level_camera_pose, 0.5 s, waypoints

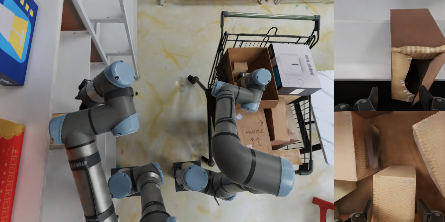R 467 1081 448, 2 97 23, -10 23 -97, 64. L -290 725 213, -64 77 -7, 11 0 -99, 60. Camera 1863, 5 96 26, 100 -5 0
R617770362502597523490523403064 L427681303436577493511500401060

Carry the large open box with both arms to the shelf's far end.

R626731348502597523490523403063
